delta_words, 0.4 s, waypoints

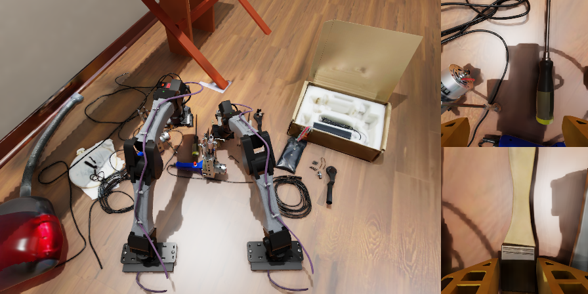R -37 963 702, -40 88 24, 91 36 19, 24. L -191 827 672, -2 96 28, 100 1 5, 65. Camera 981, -2 83 56, 100 2 0

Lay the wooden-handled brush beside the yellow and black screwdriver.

R left 4 away 7 tipaway 1 cw 1 close 6 L right 0 tipaway 0
